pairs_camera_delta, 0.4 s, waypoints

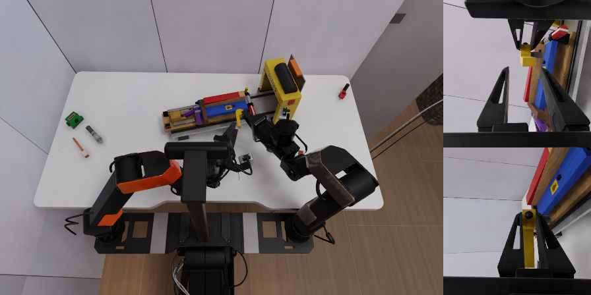R 75 -109 877, -59 -64 49, 17 49 85, 15. L 41 -60 851, 41 -82 40, 20 51 84, 36. Camera 896, 2 -46 -89

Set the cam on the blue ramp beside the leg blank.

R: position x=+0 y=-2 z=-1 rotation rx=+0.2 ry=-0.2 rz=+0.0 grip=-15 | L: position x=+8 y=-10 z=+8 rotation rx=-0.3 ry=-0.4 rz=+0.4 grip=-1
